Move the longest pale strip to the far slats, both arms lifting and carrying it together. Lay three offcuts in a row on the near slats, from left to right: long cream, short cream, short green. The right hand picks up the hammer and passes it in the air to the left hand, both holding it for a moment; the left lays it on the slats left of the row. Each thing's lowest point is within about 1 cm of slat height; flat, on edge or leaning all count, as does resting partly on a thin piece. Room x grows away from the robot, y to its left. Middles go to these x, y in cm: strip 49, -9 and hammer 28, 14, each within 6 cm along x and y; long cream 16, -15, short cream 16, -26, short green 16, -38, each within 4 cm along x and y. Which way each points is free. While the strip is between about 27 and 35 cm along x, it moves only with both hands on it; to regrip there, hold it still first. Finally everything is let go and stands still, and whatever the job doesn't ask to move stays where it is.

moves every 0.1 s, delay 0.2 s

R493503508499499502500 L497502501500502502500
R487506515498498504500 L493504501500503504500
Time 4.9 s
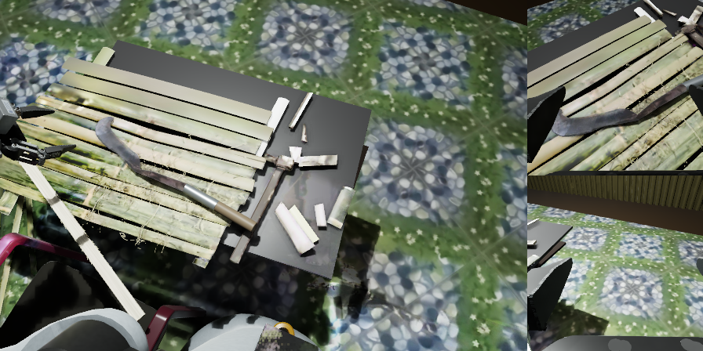C567 R639663252504526596600499496099e560683155 L402666352564557551561503421099e373646230

R478510525496496506500e503488484 L488507502500505506500e491477504
R474512530496496508500e507484481 L485509503501506508500e490472506
R464519537493494510495 L480512504500507511494
R459520543493493511495 L478513504500509512494
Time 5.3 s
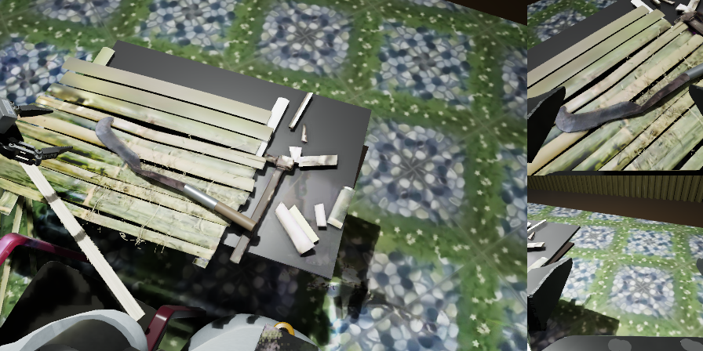C567 R634665259500529596600506498099e561681152 L399668353564561547555508417099e371641232

R456517547494492511494e537465473 L478511505501509511493
R456519547493492512500e552450467 L477512505501508511500e493474513
R454528542490492512500 L477513505500509512495e493471513
R455525542492493512500 L477514504500509513500
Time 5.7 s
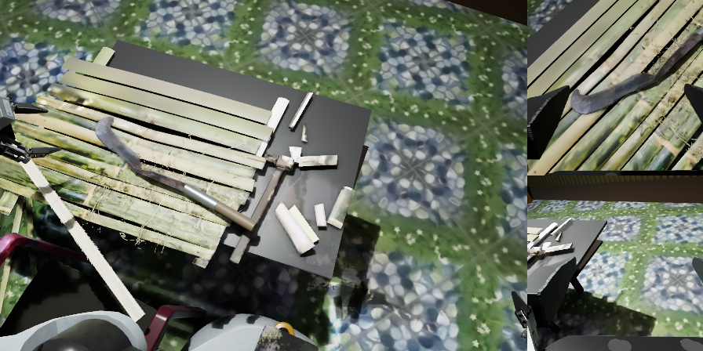C567 R619671277487535593597523505093e572673146 L391673355558571541541517411092e368633238

R453523541493493512495 L477513504501509512495
R453521540493492512495e554482524 L477512504501509511500
R452521538493492512494e552486532 L478512505500509512495e498480515
R452521536492493511500 L478512504500509512500e498478513
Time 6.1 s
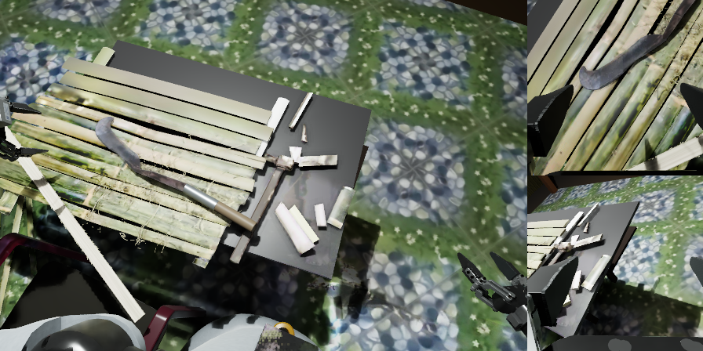C567 R601681296471541586590541511089e593661146 L382678357549580534524525406087e367625244

R448519533492493512495 L478513504500509512500
R446516531493492513500e532502545 L478512505501509512500
R444516526492492513495e527502545 L479511506501509512495
R444517523492492512500 L479512505501509512495
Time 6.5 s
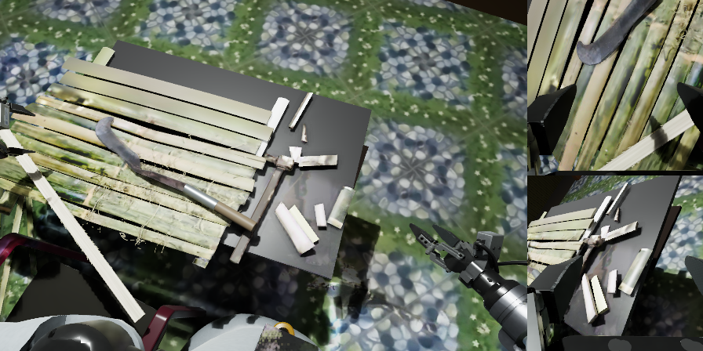C567 R581688311455542578580559514083e609661161 L373684359539588528506528404083e366619249

R441514518498488501495 L479512505501509511494e500489510
R440513515503485490500e511508545 L479512505501509511500e500490510
R437508509505483487495e512503545 L478512504500509512495
R435506504506483488500 L480512505501509512500
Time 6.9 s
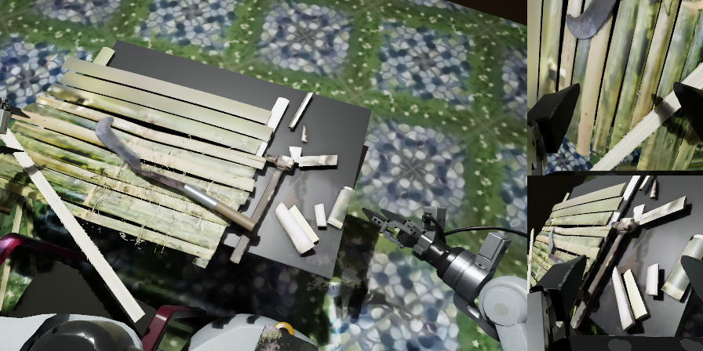C567 R558695320441544568573565521078e616665179 L364689361526593525487529405078e366617254

R434505498506483488495 L480512505501510512495
R434504494505483488500e510493549 L480513503500510511500
R435502490505484488495e511488552 L479514505500509511495
R436501486505485488500 L477516505500509512500
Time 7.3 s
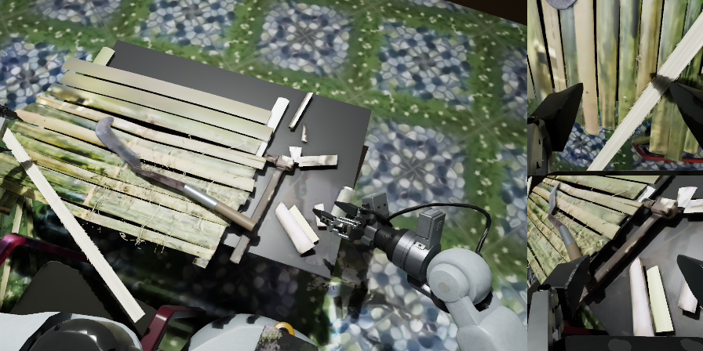C567 R532698322435551557576548543072e619667198 L355693364512596524469527409073e367616257

R435501483505485488500 L479516504501510512495
R435500483505485489500e497484566 L481517503501510511500
R437501483505485489495e492478572 L485518502500509511495
R439503484505485488495 L487518502500509512500
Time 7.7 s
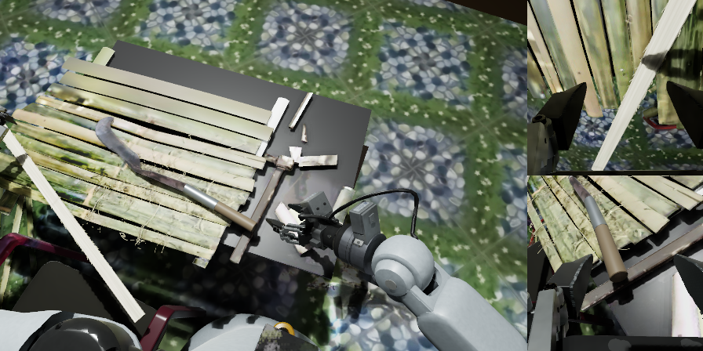C567 R506698318434558548572532561068e620663220 L345699366498597525452521415068e367615259

R439506484505485488494 L492518502500510512495e500504499
R440509485505485488500e464472576 L495519501500510511500e500505498
R449520488505486488500e461472567 L499517502501509510495
R458529491505486488500 L500516500500509510500
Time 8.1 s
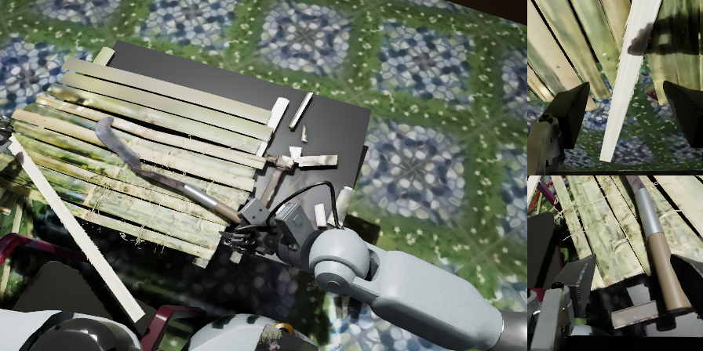C567 R480699311435566538562516577062e612656249 L339707367484595527438511423062e367616259

R472534494503489489500 L502515499500508508500
R480532497503492492500e472483530 L503515499500506506500
R489525500502495494500e481479523 L502511499500504504500
R495519500502496495500 L502509499500503503500
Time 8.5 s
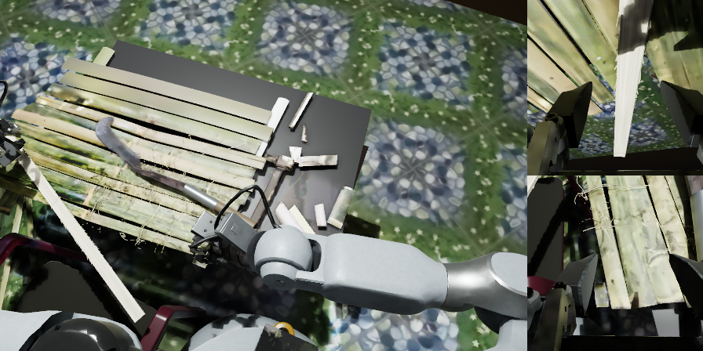C567 R463710308439573531548504588061e598649269 L338713368474592531428503431059e367616259

R498509501501498497500 L502504500
R500504500e497493505 L503502499
Re500493503
R501500502
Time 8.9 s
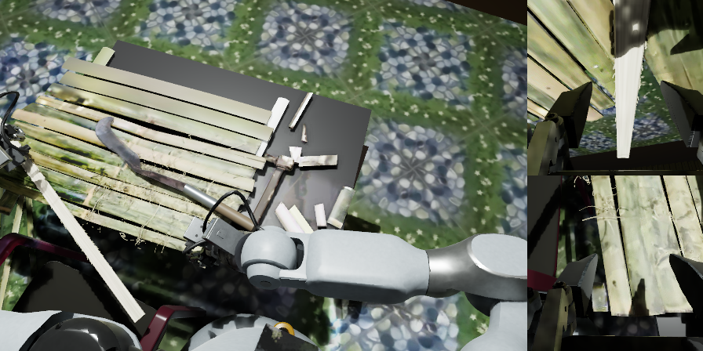C567 R460716307442576529544500590061e593645275 L338715368472591532426501433059e367615259

hold
hold
L500503500
L499506499
L499507499
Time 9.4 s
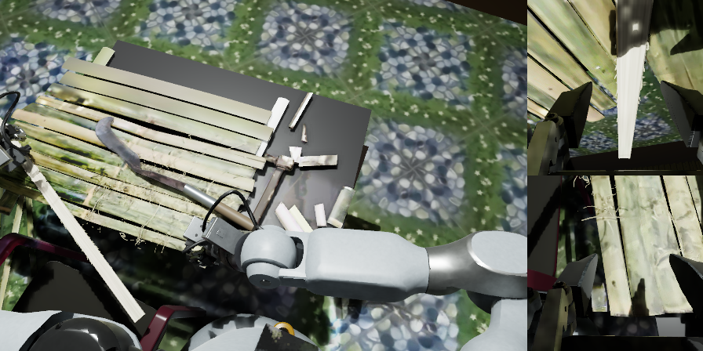C567 R460716307442576529544500590061e593644276 L338715368472591532426501433059e367615259

L498507499
L498507499
L498507498
L498506498
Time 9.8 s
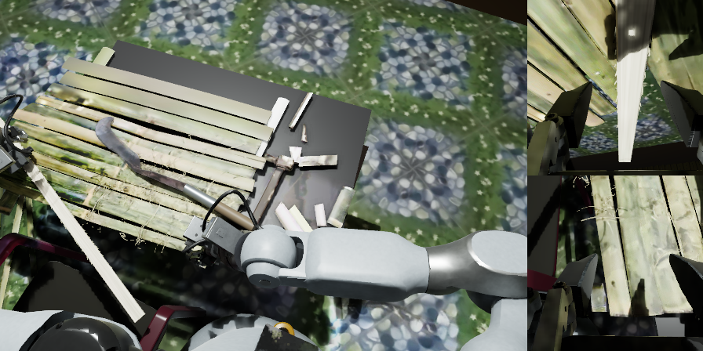C567 R460716308442576529544499590061e593643276 L338718368472591532426501433059e367615260

L498506499
L498507499
L499507499e500505502
L499507499e500506502
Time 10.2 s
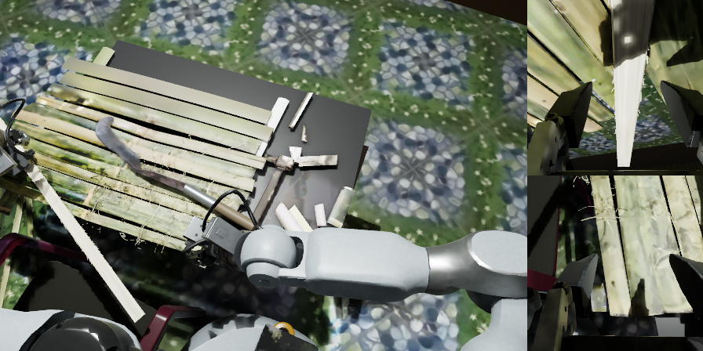C567 R460716308442576529544499590061e593643276 L338720367472591532426501433059e367615260

L499506500
L498506499
L499506500
L499506500
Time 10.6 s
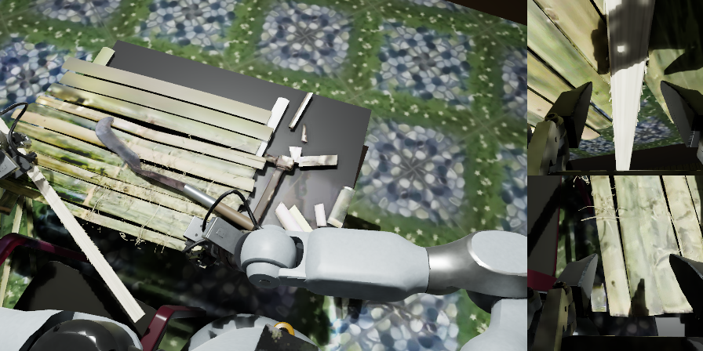C567 R460716308442576529544499590061e593643276 L338723367472591532426501433059e367616261

L499506500
L499506499
L499506499
L499506499
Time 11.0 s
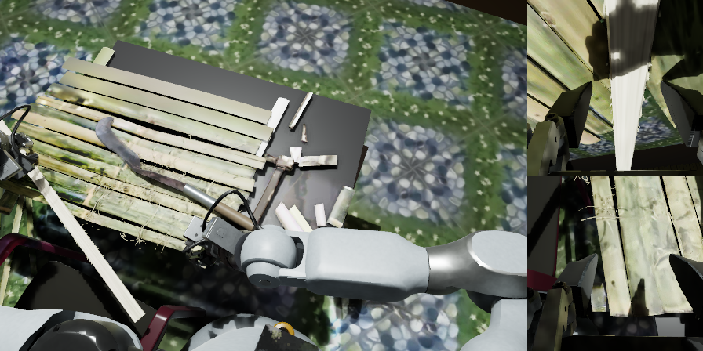C567 R460716308442576529544499590061e593643276 L338725367472591532425501433059e367616262

L500505500
L500500500
L500500500500500500500
hold
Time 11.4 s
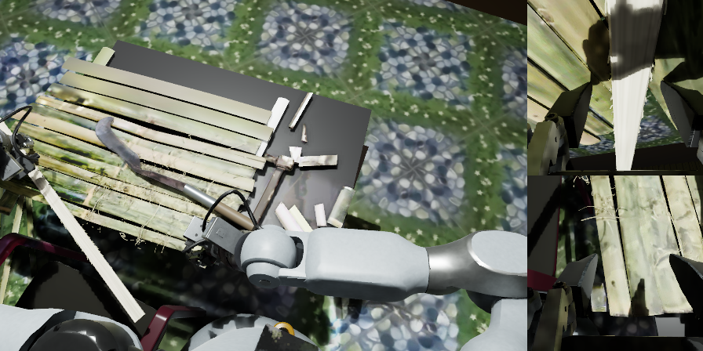C567 R460716308442576529544499590061e593643276 L337726368472590533426501433059e368616263

hold
hold
hold
L501500498499500500482
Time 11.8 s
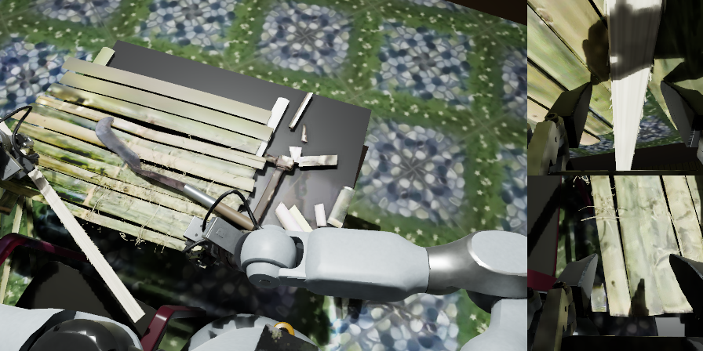C567 R460716308442576529544499590061e593643276 L337726368472590533426501433059e368616263

L501499496499499499482
L502499497499500499460
L503500499499500499460
L503500500500500499468
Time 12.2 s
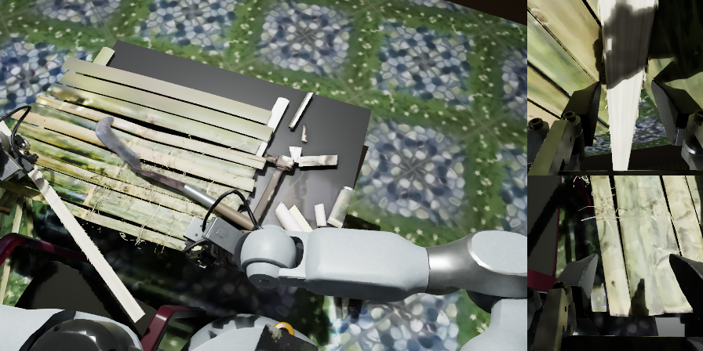C567 R460716308442576529544499590061e593643276 L336726367471590532426500432039e367616263

L502500501500500500474
L502500501500501500473
L502500500500501500473
L502500500500498500490
L503500500500496500490
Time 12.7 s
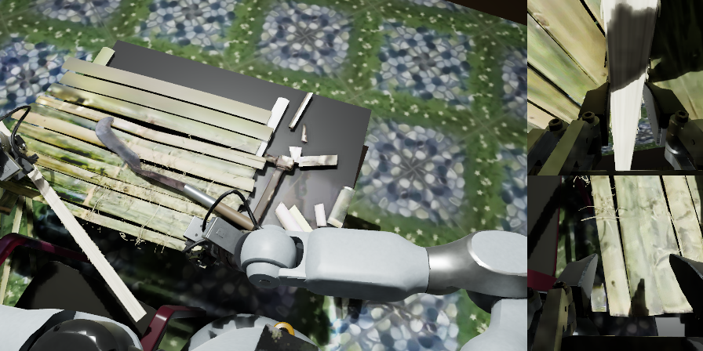C567 R460716308442576529544499590061e593643276 L337726367472591531426500433028e367616263

L504500499500495500490
L504500498500494500490
L504500498500493500490
L505500498500492500490
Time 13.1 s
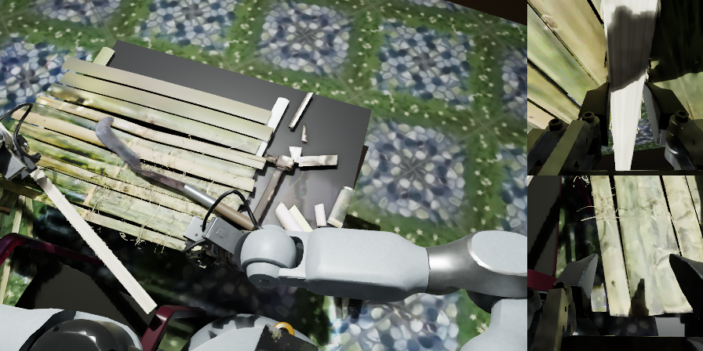C567 R460716308442576529544499590061e593643276 L338726366470591529430500428028e368616263

L505500498500492500490
L505500498500493500490
L505499498500492500490
L505499498500492500490
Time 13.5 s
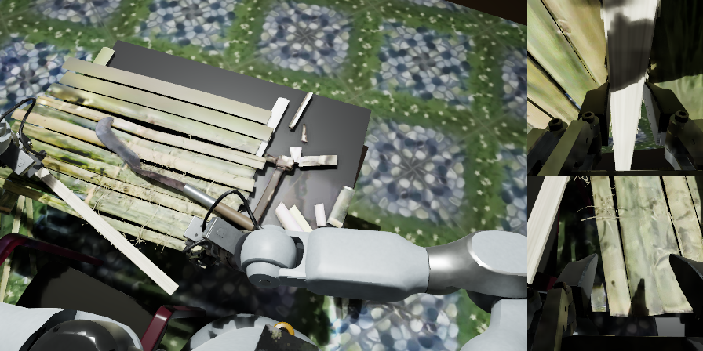C567 R460716308442576529544499590061e593643276 L340726365467591526439501421028e368617264

L505499499500492501490
L504500498500492501490
L504500498500493500490
L503499498500493500490
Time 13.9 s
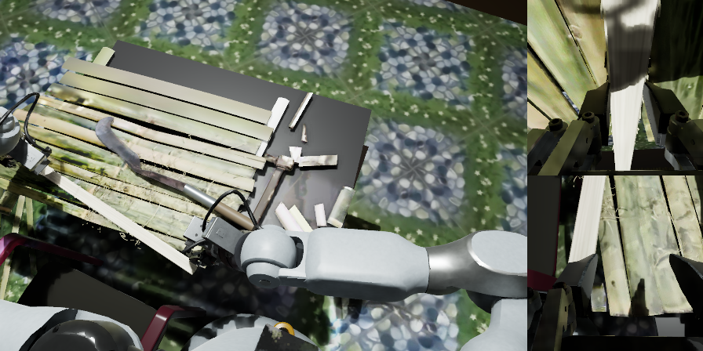C567 R460716308442576529544499590061e593643276 L342726364464591522448501414028e368617266

L502499499500495500490
L502499500500497500490
hold
hold
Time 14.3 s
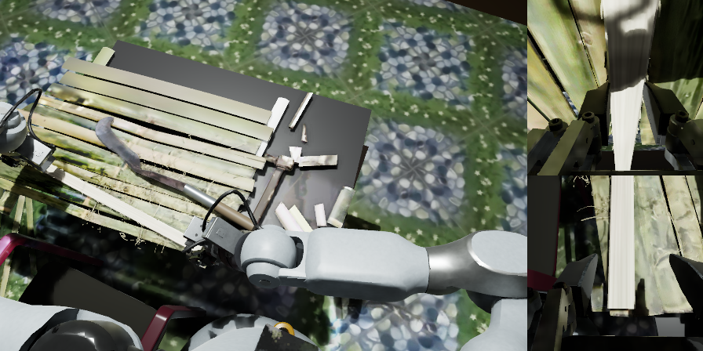C567 R460716308442576529544499590061e593643276 L343726364463591519455501411028e369617268

hold
hold
R500502500
R500504499
R501506499e498483508
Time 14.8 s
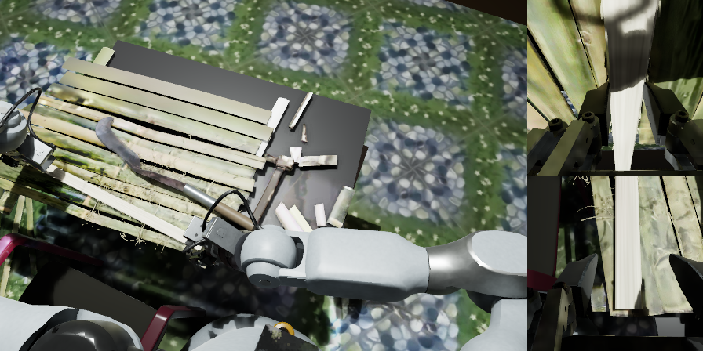C567 R460716308442576529544499590061e592643276 L343726363463591519456501410028e369617268

R500505498e497476511
R503505501
R502506500
R501506500
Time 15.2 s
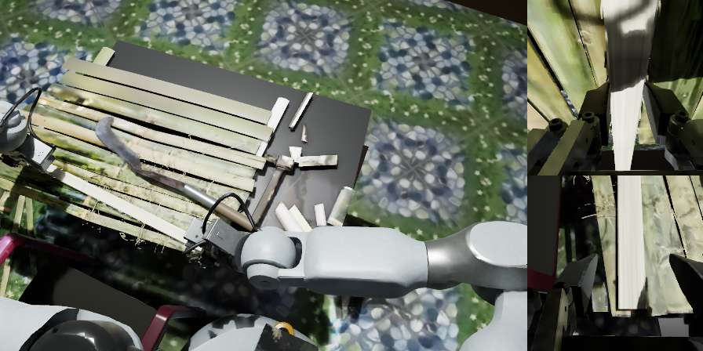C567 R460718307442576529544500590061e592638278 L343726363463591519456501410028e369617268

R500504499500499501500e497488505
R500504498e497486506
R502506500
R501506499
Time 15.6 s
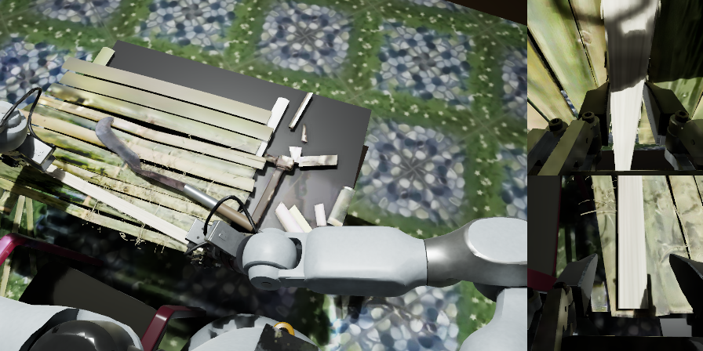C567 R461719307441576529544500590061e591636279 L343726363463591519456501410028e369617268

R500504498
R500504498
R500506497
R500507497
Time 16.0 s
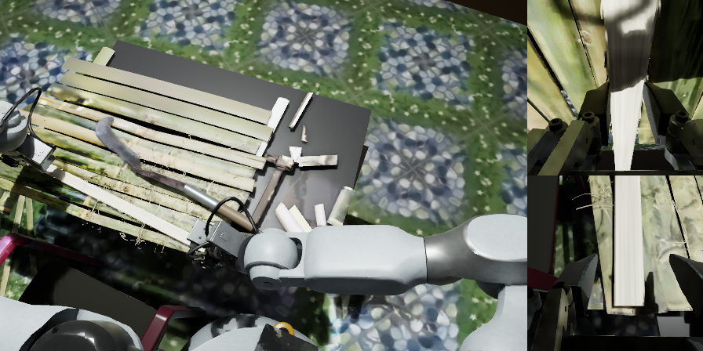C567 R461721308442576529544499590061e591635280 L343726363463591519456501410028e369617268

R500505498
R500504498e498499501
R499505498
R500506498
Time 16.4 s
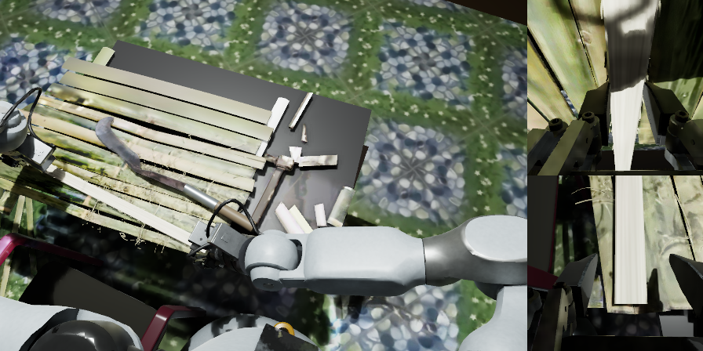C567 R461723307441576529544499590061e590635280 L343726363463591519456501410028e369617268

R500504500
R500505499
R499506498
R499507497
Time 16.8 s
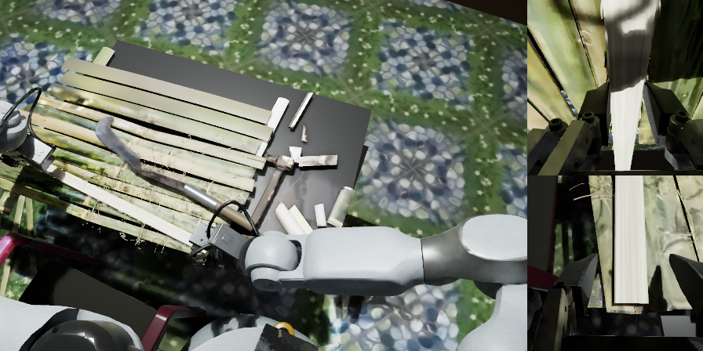C567 R462725307442576529544499590061e590635280 L343726363463591519456501410028e369617268

R499505497
R499504498
R499505498
R499506498
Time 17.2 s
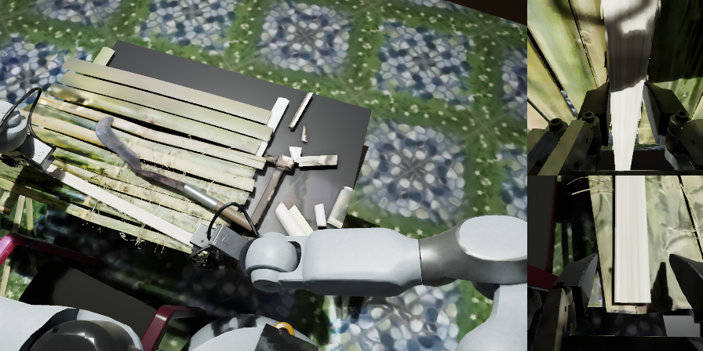C567 R462726307442576529544499590061e590636280 L343726363463591519456501410028e369617268

R499506498
R499505498e501510496
R499506498e502511495
R500506498
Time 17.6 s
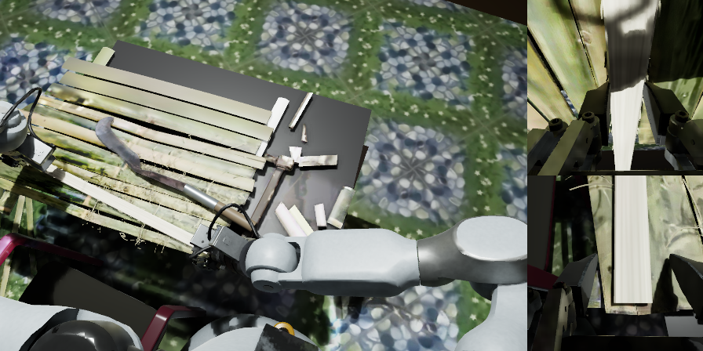C567 R461728307441576529543499590061e589637280 L343726363463591519456501410028e369617268

R500500500500500500500
R500500500
hold
hold
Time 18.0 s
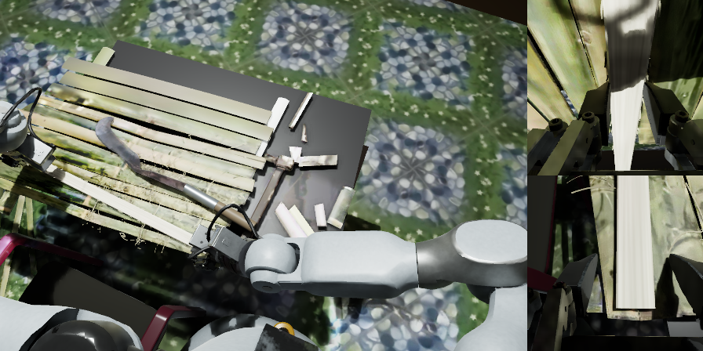C567 R461728307441575529543499590061e589639279 L343726363463591519456501410028e369617268

R502500499499500500480
R503500498499500499480
R502500497499500499460
R501501497499500500460
R501501497499500500468
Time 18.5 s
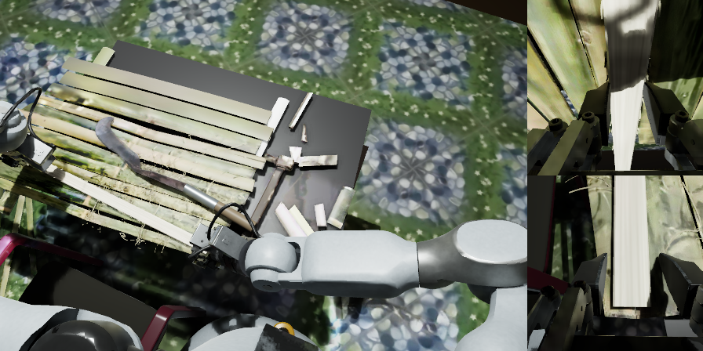C567 R461728308441575529543499590039e590639279 L343726363463591519456501410028e369617268

R500501498499500500474
R500501498499500500474
R500501498500500500474
R500501498
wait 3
R500492499 L500491500
R500483499 L500483500
R500470502 L500472502
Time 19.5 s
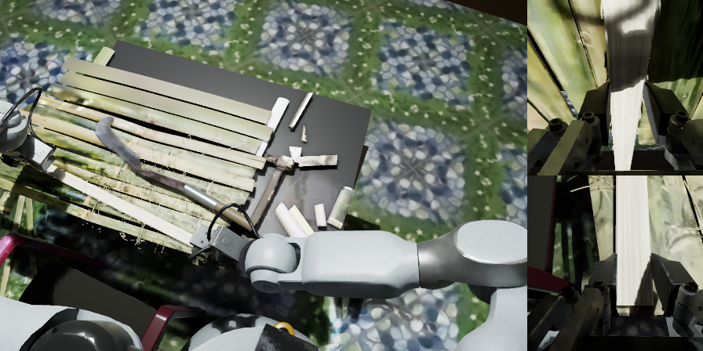C567 R461728307441576529544500590028e590639279 L343725363463591518456500410028e369617268

R500463504 L499466503
R504459511 L503461509
R508456518502499500490 L507459514502499500490
R517470533504498500490e512462501 L514472526504498499490
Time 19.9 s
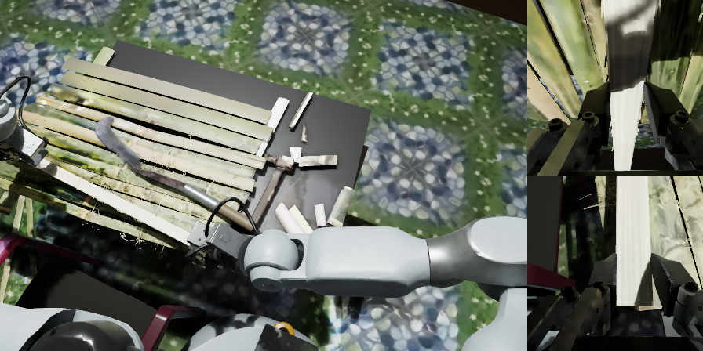C567 R462717306442576528543500590028e592634279 L344714363463591518456499410028e368618264

R524485544505498500490e512464499 L520488535505498499490
R529496549505498499490 L523497539504498499490
R529499549505498499490 L522500538504498499490
R528500550505498499490 L522501536504497499490
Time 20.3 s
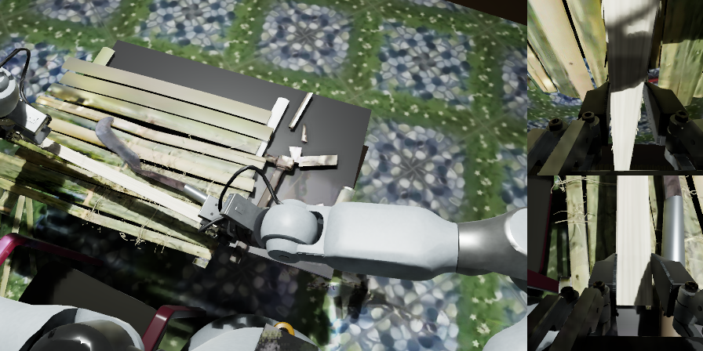C567 R470708319441575529541496591028e597622279 L351705374463591521458504409028e369617270

R528499550505498499490 L521501536504497499490
R528499550505499499490 L522501536504497499490
R528498550505499499490e504501497 L521502536504497499490
R528498550505498499490e503506498 L521502536504498498490
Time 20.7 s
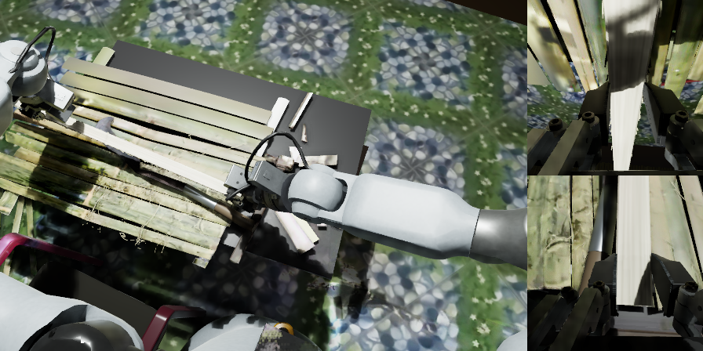C567 R482709338441574532537490592028e600617278 L361706389464590525461510408028e374616283

R527498550504498500490 L520501536504498499490
R527498550504498500490 L520501536504497499490
R528498551505499500490e496511502 L521502536504497499490
R528498551505499500490e494516502 L521501536504497499490
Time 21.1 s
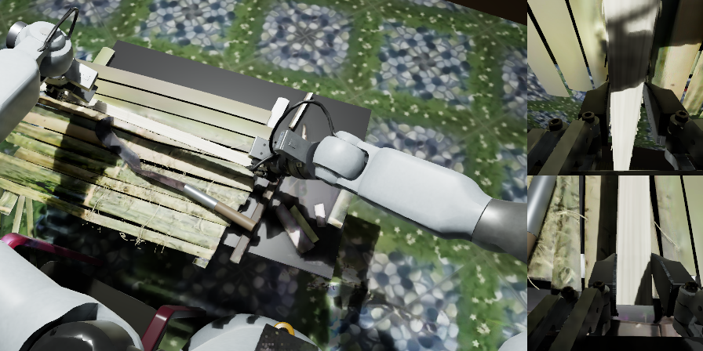C567 R494710356441573534534485593028e600618277 L372707404466590528464516408028e382615296

R526498551505499501490 L520500537504497499490
R527497552505498500490 L520501537504497499490
R528499551505498499490 L520503536504497499490
R524510543505499499490e479525507 L517513530504497499490
